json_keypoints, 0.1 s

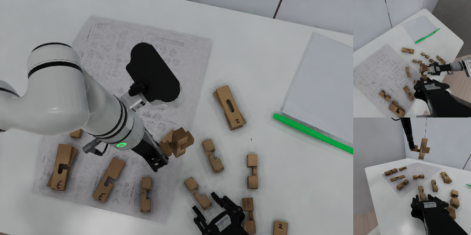R 269 -51 21, 53 66 -53, 77 -63 -1, 39. L 315 58 183, 6 -27 -96, -68 -72 16, 19. Camera 157 -17 949, 28 7 -96, 26 -97 0
{"right": {"points": [204.9, -130.1, 85.1, 245.9, -32.5, 21.4, 291.8, -69.9, 21.1]}, "left": {"points": [307.7, 90.7, 298.2, 301.6, 44.4, 186.0, 328.1, 72.4, 179.8]}}

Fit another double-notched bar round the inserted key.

{"right": {"points": [206.8, -128.1, 81.8, 247.5, -30.1, 18.2, 294.3, -68.2, 18.1]}, "left": {"points": [307.3, 90.7, 298.4, 307.8, 51.2, 184.6, 321.4, 65.6, 181.4]}}
